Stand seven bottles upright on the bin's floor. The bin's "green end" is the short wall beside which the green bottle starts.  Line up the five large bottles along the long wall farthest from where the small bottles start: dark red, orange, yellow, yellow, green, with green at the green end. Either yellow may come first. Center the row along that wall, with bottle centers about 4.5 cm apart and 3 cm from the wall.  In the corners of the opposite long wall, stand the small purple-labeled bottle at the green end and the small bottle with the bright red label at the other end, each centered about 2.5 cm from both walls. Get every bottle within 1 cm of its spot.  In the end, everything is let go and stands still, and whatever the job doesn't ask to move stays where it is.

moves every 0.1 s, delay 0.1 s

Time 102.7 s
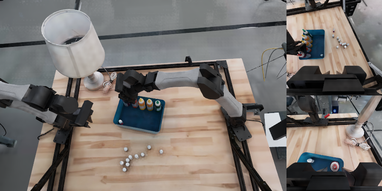C563 R457727359427568503505500600050 L426696312555582484474499403022

R486423496503499510500
R506423485501498504500
R535454465499496493500
R549467448499493490500
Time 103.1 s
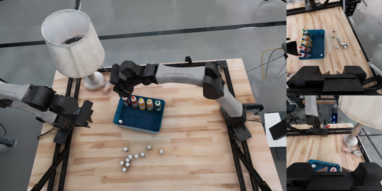C563 R454710360425565504505499600050 L426696312555582484474499403022

R558477433499491488500
R564491428500489486500
R564506428501489483500
R565515430501489481500
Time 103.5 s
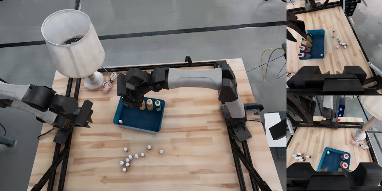C563 R471704339435575496494499600050 L426696312555582484474499403022

R563519431502490480500
R562520431503490480500
R560521432503491482500
R560523433504492483500
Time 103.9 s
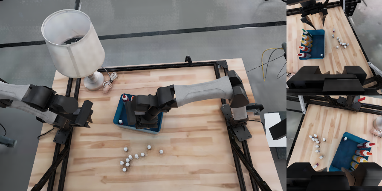C563 R490711314455589490478500598050 L426696312555582484474499403022

R555531443504495484500
R549538452505498485500
R533537472504502488500
R519537487503505491500
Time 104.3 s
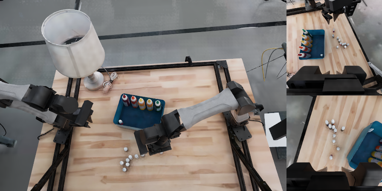C563 R504720293470595490469500595050 L426696312555582484474499403022

R510530497502505494500
R508522502502504495500
R509514502502502496500
R509511502502501496500
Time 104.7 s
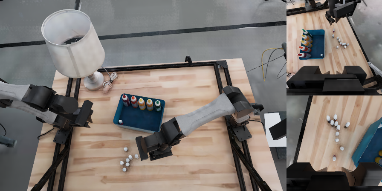C563 R505725291472596491471500596050 L426696312555582484474499403022

R510511502502501496500
R509511502501501496500
R509511502501501496500
R510511502501501496500
R509511502501501496500
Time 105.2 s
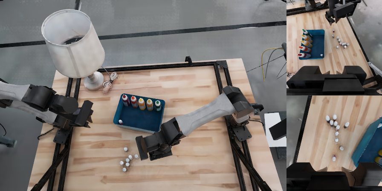C563 R505726291472596492472500596050 L426696312555582484474499403022

R506507501501501497500
R503504500
R502502500
hold
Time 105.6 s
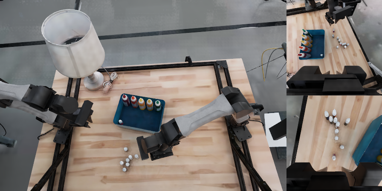C563 R507728291475596493473500596050 L426696312555582484474499403022

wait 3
R497507498500499499486
R492514497500500499486
R491521497
R490523497500500500505
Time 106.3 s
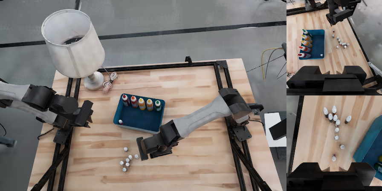C563 R506732291477597494474500596033 L426696312555582484474499403022

R494519498
R497518499
R497514500
R496510499499500501500
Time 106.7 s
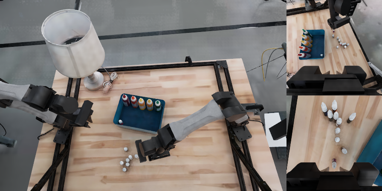C563 R505738291477597494474500596036 L426696312555582484474499403022

R496505499
R497502499
R497500500
R497500500
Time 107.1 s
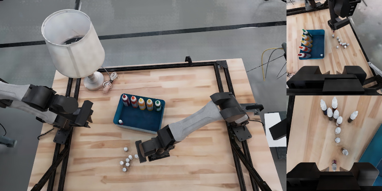C563 R504740290477597494474500596036 L426696312555582484474499403022

R497500499
R497500499
R498500500
hold
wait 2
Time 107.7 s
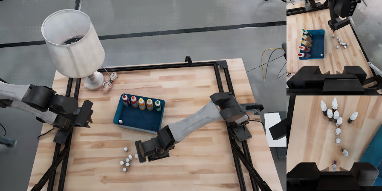C563 R504741290476597494474500596036 L426696312555582484474499403022

hold
R500500499500500500463
R500500499500500500463
R500500499500500500479
R499500500500500500487
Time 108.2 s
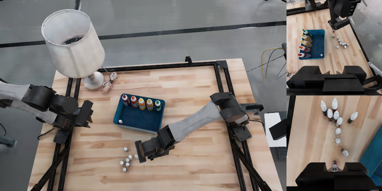C563 R504741290476597494474500596013 L426696312555582484474499403022

R499500500500500500487
R499500500500500500487
R486472501497500507490
R472445502495500514490
R471423515495505514490
R473406530496509513490
R478415542498515509490
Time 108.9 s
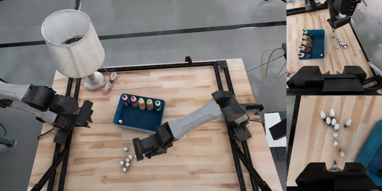C563 R501732292474596493476500597013 L426696312555582484474499403022

R480431546498519507490
R484460552499522504490
R487481558500524501490
R493502557501522498490
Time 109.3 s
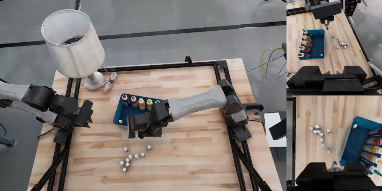C563 R496716308472596497495502600013 L426696312555582484474499403022

R496515551502519496490
R501521531502512497490
R504523514502507499490
R504518505501504499490
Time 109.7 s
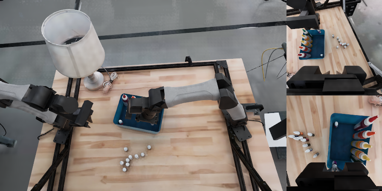C563 R494721322474597502513501599013 L426696312555582484474499403022

R501509503
R497501502
R498500502
R499500502
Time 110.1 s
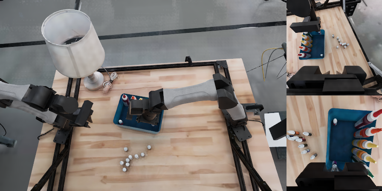C563 R495725322476597503515501599013 L426696312555582484474499403022

R499499502
R499499502
R499499502
R499498502
R500499502
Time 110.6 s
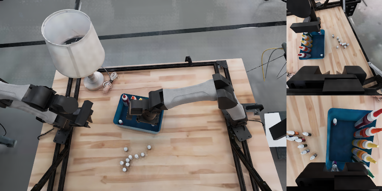C563 R495725322476597503516501599013 L426696312555582484474499403022

hold
hold
hold
hold
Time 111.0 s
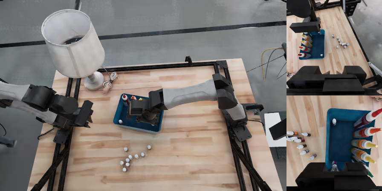C563 R494725323475597504516500599013 L426696312555582484474499403022

hold
R503506498
R507514496500499500490
R511524494500498498490
R512527493500497498490
R507523492
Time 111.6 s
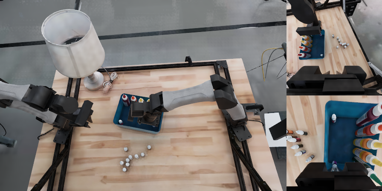C563 R496732323476597504516500599013 L426696312555582484474499403022

R506521491
R503515493500498501490
R501512494
R502507496
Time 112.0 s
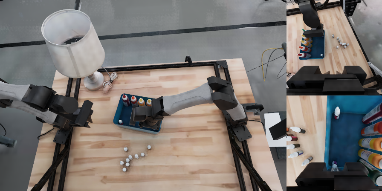C563 R496739321474597503514500599013 L426696312555582484474499403022

R502504497
R503504497
R503504497
R503504498
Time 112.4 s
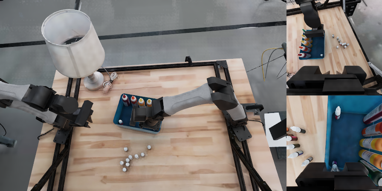C563 R496739320474596503514500599013 L426696312555582484474499403022

R502503499
R502502500
R501501500
hold
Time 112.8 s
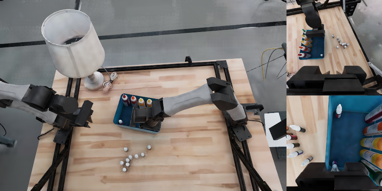C563 R496740320475597503514500599013 L426696312555582484474499403022

R501501500500500500514
R501501500500500500509
R501501500500500500509
R501500498
R499499497
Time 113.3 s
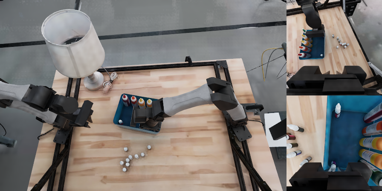C563 R497740321475597505514499599023 L426696312555582484474499403022

R499499497
R499498498
R490483498499499505500
R481467498499499510500
R483461499499500510500
R485455500499500510500
R488449501499500509500
R488442503499500510500
